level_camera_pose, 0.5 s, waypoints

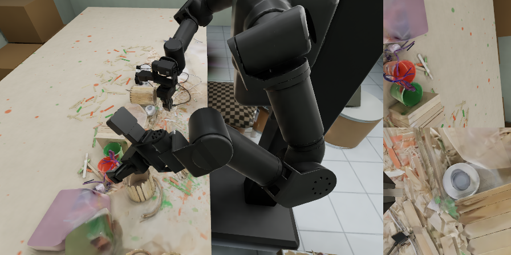R -109 647 748, 0 100 0, 39 0 92, 9. L -198 481 339, -74 59 32, 38 -2 93, 107. Camera 703, 0 72 69, 100 0 0
R473662437500600500539500592009 L450620335426559532538498593107

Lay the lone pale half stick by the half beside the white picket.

R476668435500600500539500592003
